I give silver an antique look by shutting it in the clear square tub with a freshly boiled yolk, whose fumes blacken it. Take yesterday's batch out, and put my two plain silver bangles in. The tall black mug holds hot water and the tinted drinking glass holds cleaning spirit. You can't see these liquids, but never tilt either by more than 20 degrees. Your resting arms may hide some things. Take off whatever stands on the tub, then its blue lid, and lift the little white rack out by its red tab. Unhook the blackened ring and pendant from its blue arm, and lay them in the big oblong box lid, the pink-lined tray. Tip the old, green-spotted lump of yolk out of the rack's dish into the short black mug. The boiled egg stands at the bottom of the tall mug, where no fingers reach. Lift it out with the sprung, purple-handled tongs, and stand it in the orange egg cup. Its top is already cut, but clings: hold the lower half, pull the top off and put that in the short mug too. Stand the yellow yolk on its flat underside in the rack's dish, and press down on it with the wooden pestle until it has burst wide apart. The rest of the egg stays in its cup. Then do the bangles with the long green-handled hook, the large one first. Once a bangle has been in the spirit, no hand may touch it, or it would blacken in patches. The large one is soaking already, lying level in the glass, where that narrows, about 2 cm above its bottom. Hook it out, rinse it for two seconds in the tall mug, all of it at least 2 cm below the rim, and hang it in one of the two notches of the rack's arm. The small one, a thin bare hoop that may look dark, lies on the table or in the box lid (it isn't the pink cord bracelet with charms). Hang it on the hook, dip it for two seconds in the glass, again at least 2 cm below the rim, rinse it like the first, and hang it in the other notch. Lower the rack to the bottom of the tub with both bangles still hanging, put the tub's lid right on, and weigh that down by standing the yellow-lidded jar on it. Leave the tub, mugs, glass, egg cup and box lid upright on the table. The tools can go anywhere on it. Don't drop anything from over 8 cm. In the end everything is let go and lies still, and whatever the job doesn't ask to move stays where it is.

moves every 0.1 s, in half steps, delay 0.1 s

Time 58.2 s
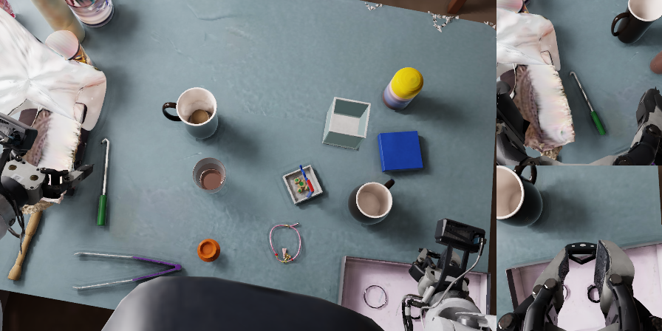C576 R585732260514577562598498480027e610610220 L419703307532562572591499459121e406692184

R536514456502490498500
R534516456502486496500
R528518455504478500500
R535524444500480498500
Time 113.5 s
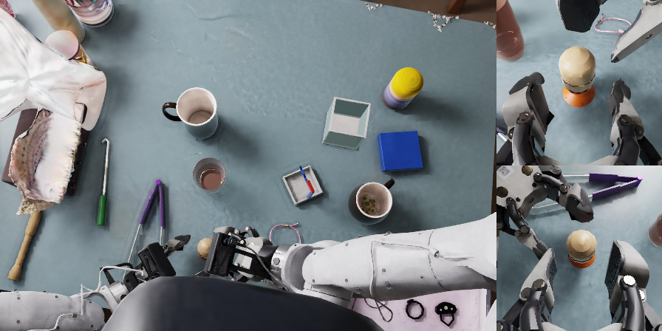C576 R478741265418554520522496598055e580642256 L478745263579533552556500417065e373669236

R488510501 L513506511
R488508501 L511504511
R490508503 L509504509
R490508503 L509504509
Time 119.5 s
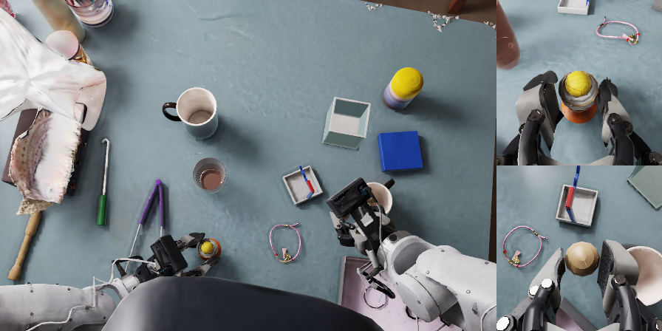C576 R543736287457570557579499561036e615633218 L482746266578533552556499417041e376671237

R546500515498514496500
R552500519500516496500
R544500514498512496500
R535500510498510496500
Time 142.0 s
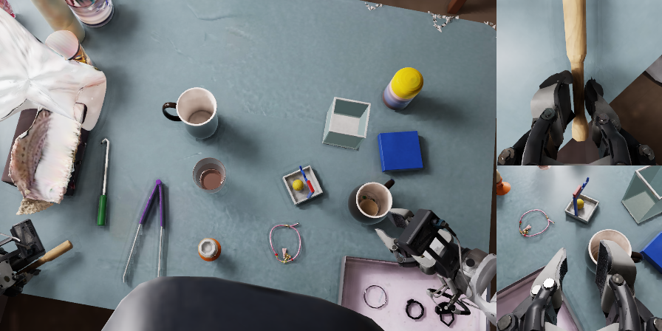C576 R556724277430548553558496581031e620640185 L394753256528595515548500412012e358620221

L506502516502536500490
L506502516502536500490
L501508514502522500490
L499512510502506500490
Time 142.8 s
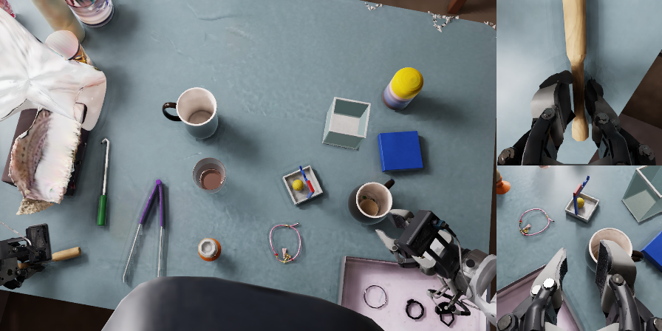C576 R556724277430548552558497581031e620640185 L395757257531595508525500403012e358625223

L500508502500502500490
L498504500
hold
hold
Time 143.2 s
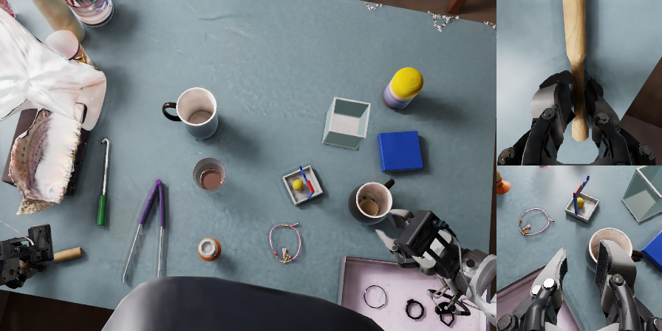C576 R556724277430548552558497581031e620640185 L395758257531595508525500403012e358626223

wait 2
L498500500500500500533
L500500502500500500533
L500500500500500500527
L500500500500500500509
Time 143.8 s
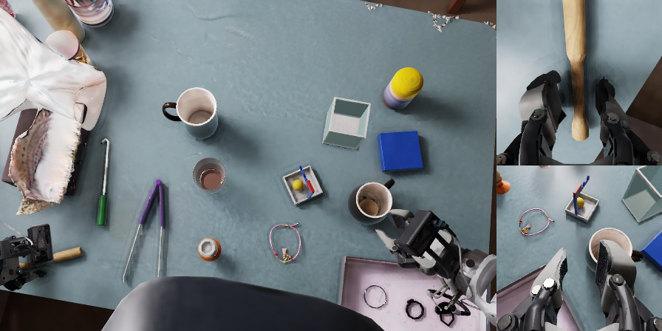C576 R556724277430548552558497581031e620640185 L395758257532595508524500403042e358626223

hold
hold
hold
L502478502498500504500
L506458503499500508500
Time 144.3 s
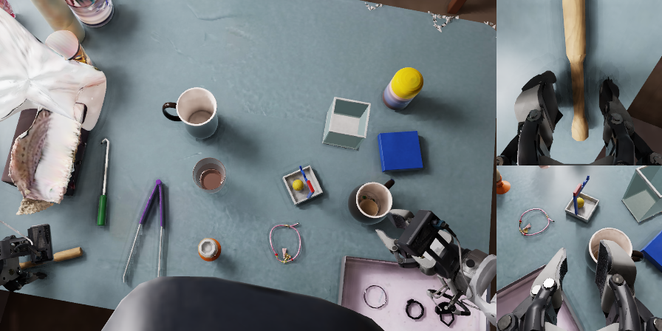C576 R556724277430548552558497581031e620640185 L394757257530595507525499403044e358625223

L523454512498500518500
L538464514493500529500
L554464517493500531500
L554464519493500531500
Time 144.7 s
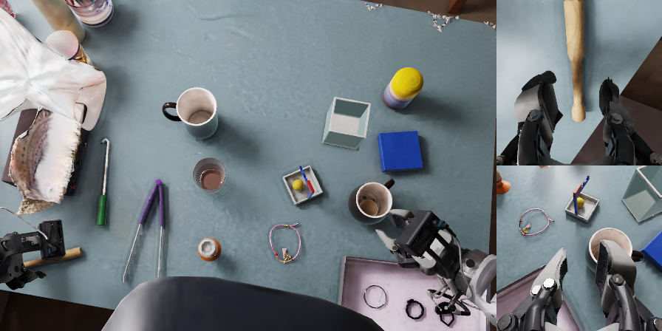C576 R556724277430548552558497581031e620640185 L398750258510599502526500403044e358623223

L554466517493500531500
L554466519495502531500
L552466517495502529500
L550468517495500527500
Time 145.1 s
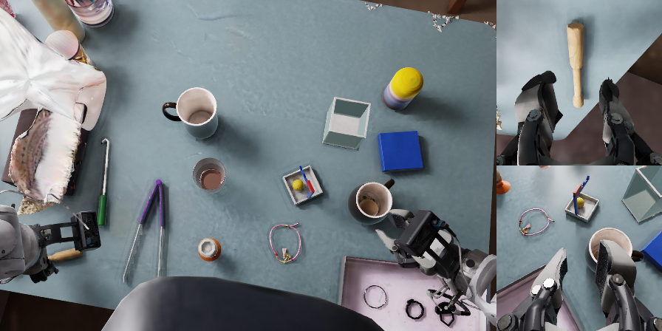C576 R556724277430548552558497581031e620640185 L406745260485599496526500403044e358631227

L534482515497500514500
L521494510
L502498504
hold
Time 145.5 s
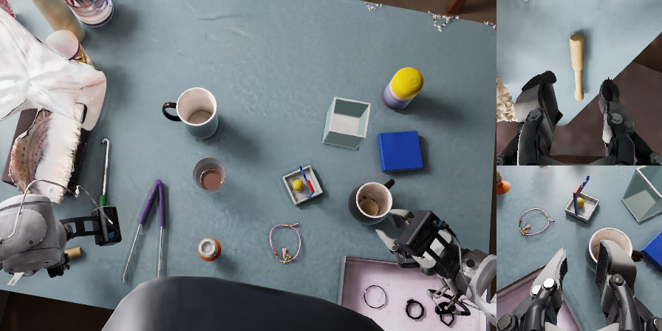C576 R556724277430548552558497581031e620640185 L410743261479598495526500403044e360640231

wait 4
L496520498497500508500
L492540499494500519500
L494550497494500519500
L496546496495500515500
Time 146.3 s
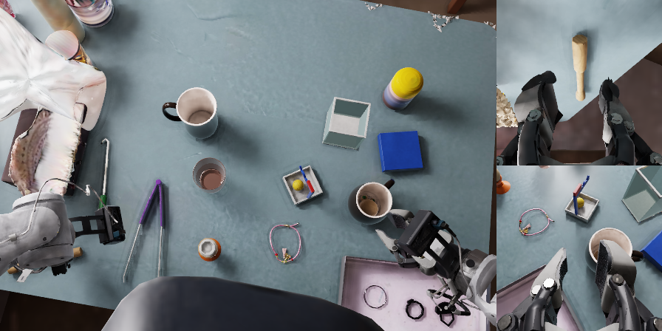C576 R556724277430548552558497581031e620640185 L409749262470595492526501403044e362647233

L493540495495500511500
L495532492497500508500
L495520494499500506500
L497516494
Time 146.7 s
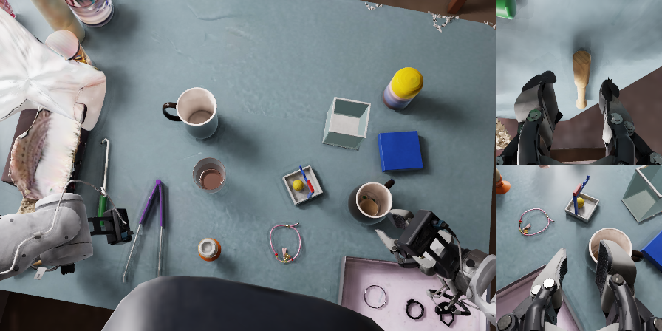C576 R556724277430548552558497581031e620640185 L408755262464593491526501404044e365653236

L496516496
L497516494e503498512
L497516494e503496514
L498512500
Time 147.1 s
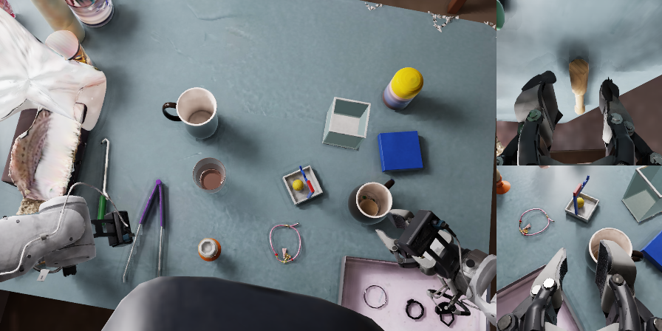C576 R556724277430548552558497581031e620640185 L407758261464593490526500404044e366654237

L498512500
L498512500
L498508498
L500504496
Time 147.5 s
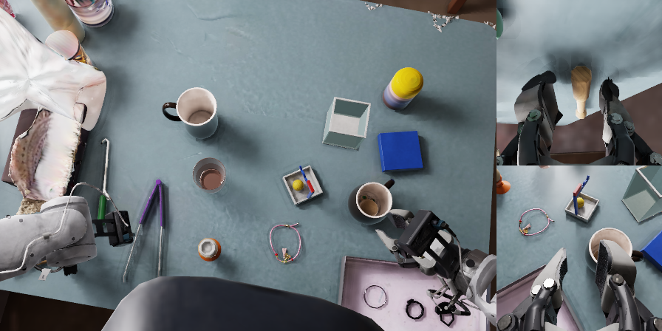C576 R556724277430548552558497581031e620640185 L407760262464593491527501404044e367654238

L500504496
L500504496
hold
hold
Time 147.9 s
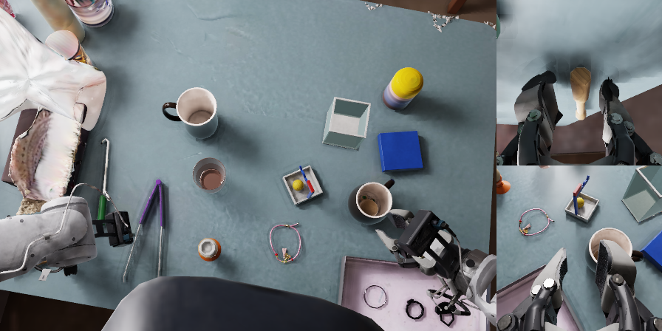C576 R556724277430548552558497581031e620640185 L407760261464593491526501404044e367655238

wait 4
L500500500500500500460
L500500500500500500460
L500500500500500500469
L500500500500500500483
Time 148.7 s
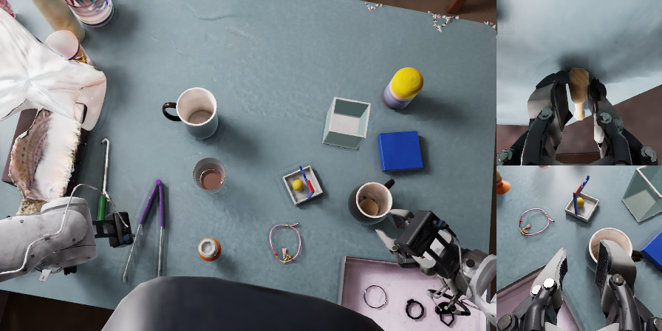C576 R556724277430548552558497581031e620640185 L407760261464593491526501404018e366654238

L500500500500500500483
L500500500500500500483
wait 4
L502472500
L502444500
L521414512505496487490
L538400518510492475490
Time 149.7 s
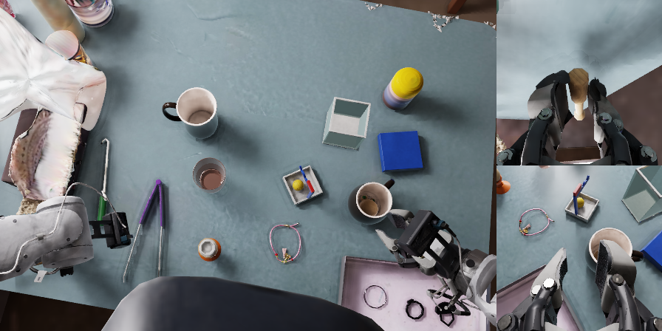C576 R556724277430548552558497581031e620640185 L408754260465593489527499404018e365650237

L551400527515490468490
L555406527515488466490
L565422530514490464490
L574436533517492466490
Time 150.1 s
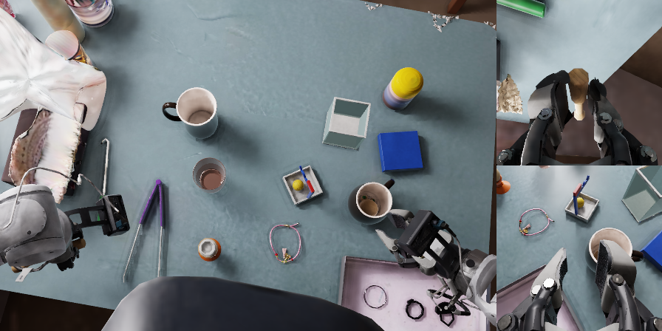C576 R556724277430548552558497581031e620640185 L420733265491600496535499406018e360637231

L573458529513494471490
L571474527511496473490
L563482524510496477490
L567486521510498477490
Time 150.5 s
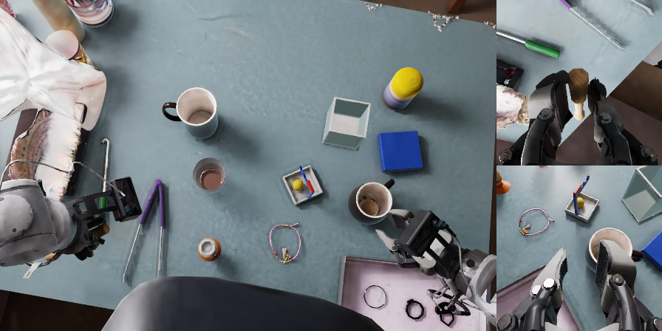C576 R556724277430548552558497581031e620640185 L435726270511599504539500408018e359634230

L571490523512498477490
L573494525512498477490
L545498511505500485490
L543500512505500485490
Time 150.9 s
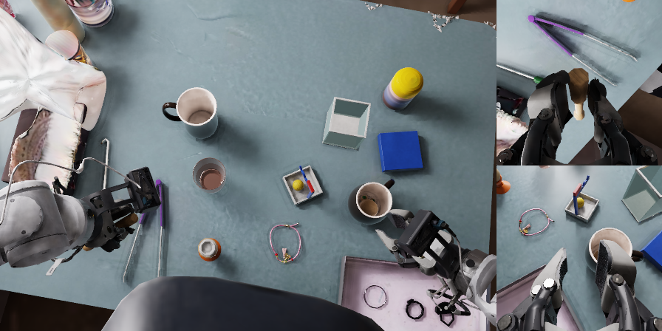C576 R556724277430548552558497581031e620640185 L446724274524596511540500408018e360637232

L558498520508498481490
L570498521510498477490
L543500512505500485490
L543500512505500487490
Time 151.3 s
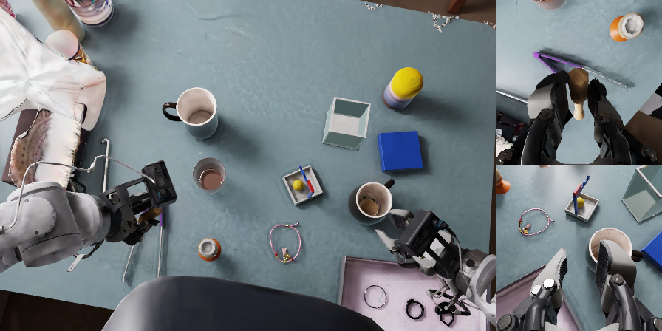C576 R556724277430548552558497581031e620640185 L458724278537591516541500409018e362642235

L560498520508498481490
L574496521510498477490
L543500512505500487490e510536503
L543500512505500485490e512538501
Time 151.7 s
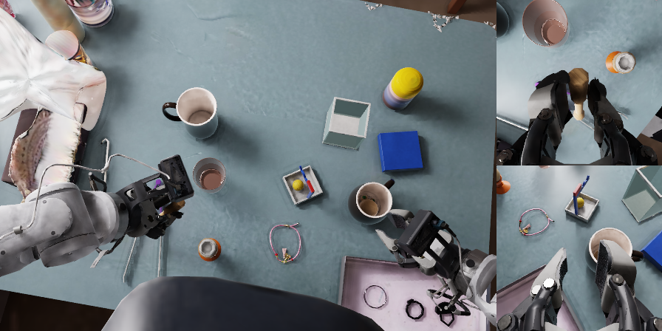C576 R556724277430548552558497581031e620640185 L470723282548585521541500409018e365649238

L558498520508498481490
L570496521510498477490
L545496511507500485490
L543498512505500485490
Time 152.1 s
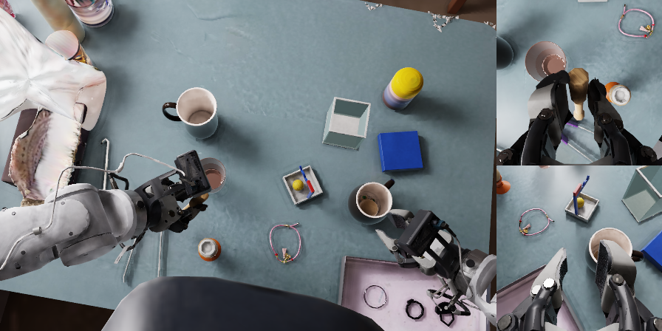C576 R556724277430548552558497581031e620640185 L481721285558577526542500409018e368657239

L558496520508498481490
L571496523510498477490
L545500511505500485490
L543498512505500487490
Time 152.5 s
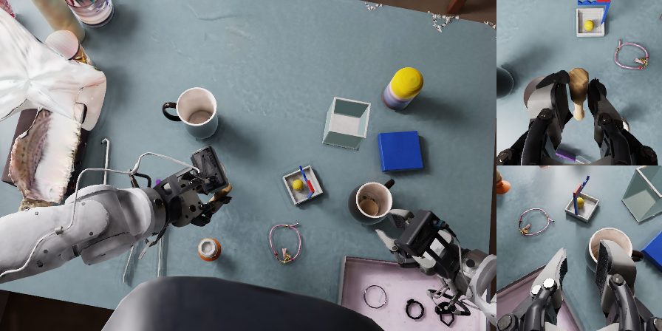C576 R556724277430548552558497581031e620640185 L492720289567567531543499410018e373664241

L558494520510498481490
L572492521510498477490e540556500
L543500512505498487490e528540495
L544494514505498485490
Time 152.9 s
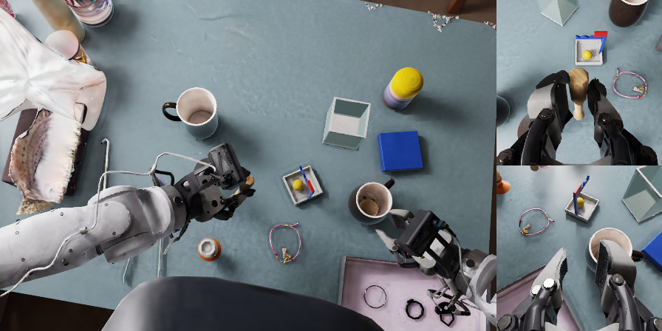C576 R556724277430548552558497581031e620640185 L503718292574557535543499410018e379671242

L550490519508500483490
L554490519508500483490
L544494514507500485490
L527496509503500492490
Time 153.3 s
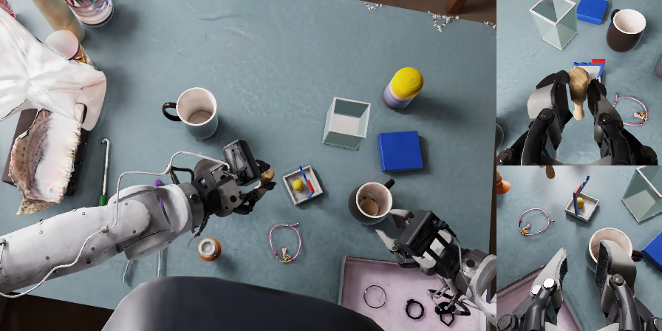C576 R556724277430548552558497581031e620640185 L512716296580545539544499410018e384677242

L519496506501500494490
L521494506503500494490
L521492506503500494490
L517494506503500494490
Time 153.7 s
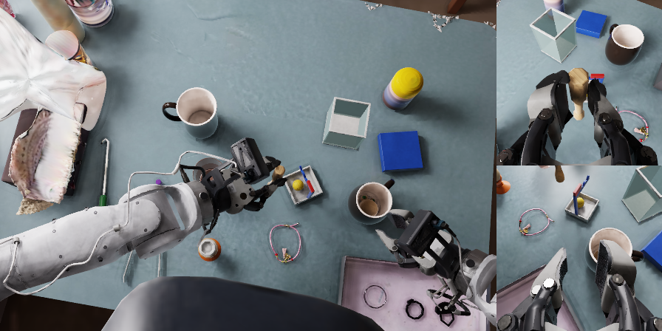C576 R556724277430548552558497581031e620640185 L515715297582542539544499410018e387679243

L513494507
L513496505502500496490
L513496505e512512495
L513496505502500496490
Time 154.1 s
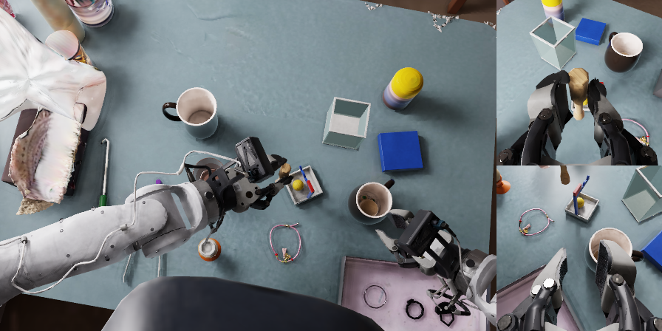C576 R556724277430548552558497581031e620640185 L518714298583538540544499410018e389681243

L511496505
L504498504
L502496502
hold
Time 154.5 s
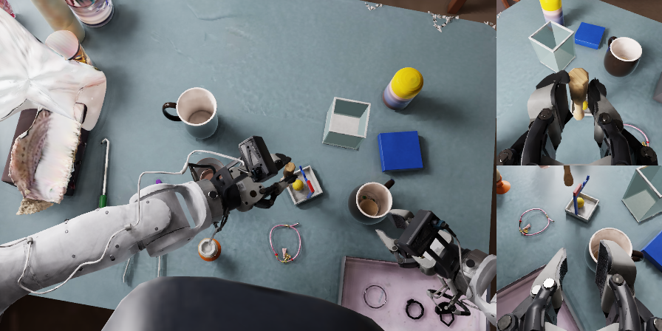C576 R556724277430548552558497581031e620640185 L520714298584537540544498410018e392683243

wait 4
L523506506
L545516507498500498490
L535514505
L519518504
L515524505
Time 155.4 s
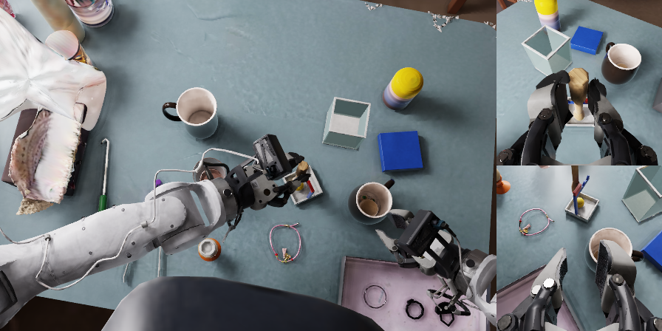C576 R556724277430548552558497581031e620640185 L526716299584537540544497410018e397685244

L512522501
L504514500
L500512500
L500514500
